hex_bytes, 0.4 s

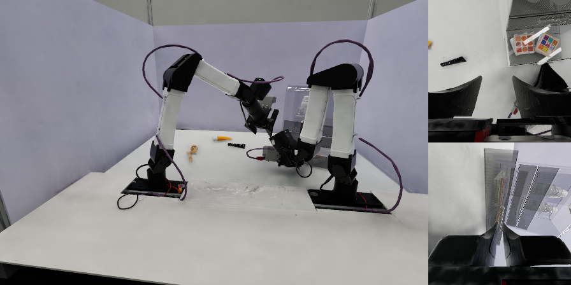R 358 352 886, 33 27 91, 4 -96 27, 9. L 218 275 974, 52 64 57, 74 0 -67, 74. Camera 403, 0 32 95, 100 0 0

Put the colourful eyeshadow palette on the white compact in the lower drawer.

7708669917FF7FA7F8FFF78C5CC73792B7F271926B
